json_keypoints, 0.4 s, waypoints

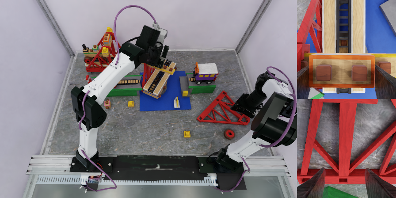R 283 -428 59, 0 1 -100, -71 71 1, 43. L 446 -9 240, 66 -36 -66, -47 -88 1, 63. Camera -110 4 850, 49 3 -87, 1 -100 -3
{"right": {"points": [283.7, -429.3, 179.4, 305.4, -450.4, 59.0, 260.9, -405.7, 59.7]}, "left": {"points": [367.3, 34.4, 319.4, 426.8, -45.7, 240.9, 466.2, 27.6, 239.9]}}

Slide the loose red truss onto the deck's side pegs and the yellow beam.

{"right": {"points": [280.0, -428.0, 153.6, 302.1, -449.9, 33.6, 258.5, -405.3, 33.7]}, "left": {"points": [367.3, 34.6, 319.2, 430.0, -39.9, 240.8, 463.1, 21.7, 240.0]}}
